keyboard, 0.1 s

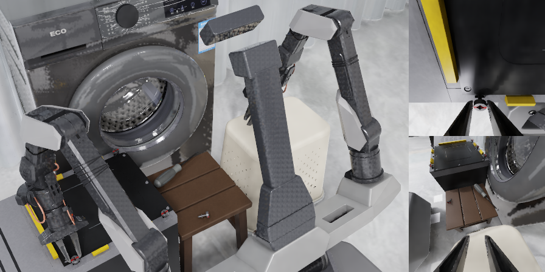R 139 1001 1175, -45 88 -13, -27 0 96, 19. L -328 1059 714, 25 89 -38, 83 0 55, 17. Camera 1467, 0 67 74, 100 0 0

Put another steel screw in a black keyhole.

R> x1 L> z12
